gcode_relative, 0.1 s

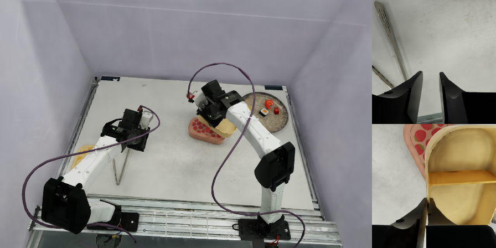R 388 -74 171, 35 22 -91, 78 -60 15, 3. L 291 224 121, 48 -13 -87, -26 -96 0, 25. Camera -123 32 950, 54 0 -84, 5 -100 3

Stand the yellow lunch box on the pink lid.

T1 G91 G1 X-1.8 Y0.1 Z-10.6 A-0.8 B0.8 C3.6 S0.0
T2 G91 G1 X0.0 Y0.0 Z0.0 A0.0 B0.0 C0.0 S25.7
